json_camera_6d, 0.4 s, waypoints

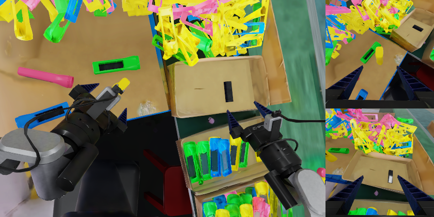R 264 -2 784, -36 -78 52, 93 -28 23, 103. L -148 -30 680, 27 -51 81, 72 67 19, 103. Camera 853, 27 -2 -96
{"right": {"position": [0.264, -0.002, 0.784], "rotation": [0.032, -0.566, -0.824, 0.933, -0.279, 0.227], "gripper": 0.103}, "left": {"position": [-0.148, -0.030, 0.680], "rotation": [0.641, -0.536, -0.549, 0.719, 0.669, 0.186], "gripper": 0.103}}

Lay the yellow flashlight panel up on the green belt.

{"right": {"position": [0.264, -0.002, 0.784], "rotation": [0.032, -0.566, -0.824, 0.933, -0.279, 0.227], "gripper": 0.103}, "left": {"position": [-0.137, -0.050, 0.711], "rotation": [0.645, -0.535, -0.546, 0.714, 0.676, 0.182], "gripper": 0.058}}
